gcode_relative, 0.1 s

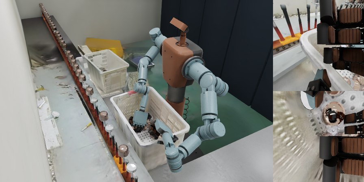R 348 35 77, 19 -80 -57, -74 -50 45, 69, tips -74 -65 114, -90 -144 119, -68 -159 116, -14 -82 63, 5 -93 54. L 361 421 285, 60 -4 -80, -3 -100 2, 5, tips -72 83 99, -71 112 107, -37 86 74, -12 82 61, 8 91 53. Camera 784 1241 1264, -28 -78 -56, -94 34 0

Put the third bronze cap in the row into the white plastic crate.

T1 G91 G1 X0.2 Y0.6 Z0.2 A0.0 B-0.3 C0.5 S79.9
T1 M100 (index) -1.0 -1.8 -0.1
T1 M100 (middle) -0.9 -1.9 -0.2
T2 G91 G1 X0.0 Y0.0 Z0.0 A0.0 B0.0 C0.0 S0.0
